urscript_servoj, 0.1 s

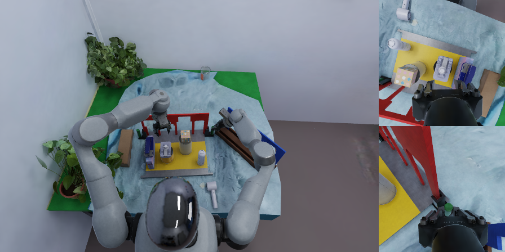R joints 12 64 -75 38 57 -25 -46, 716 -190 81, 29 41 -87, 82 -58 0, 21. L joints -61 -70 108 -82 -32 -26 67, 520 114 304, -1 0 -100, -36 93 0, 51. Camera -132 -40 1397, 55 1 -84, 2 -100 1
servoj([0.2053, 1.1256, -1.3019, 0.6669, 0.9866, -0.4279, -0.8014]) # right
rq_move(203) # right
servoj([-1.0562, -1.2185, 1.8895, -1.4363, -0.5534, -0.4512, 1.1754]) # left
rq_move(127) # left

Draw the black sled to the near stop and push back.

servoj([0.2085, 1.0737, -1.2949, 0.7610, 0.9974, -0.4546, -0.7529]) # right
rq_move(214) # right
rq_move(124) # left
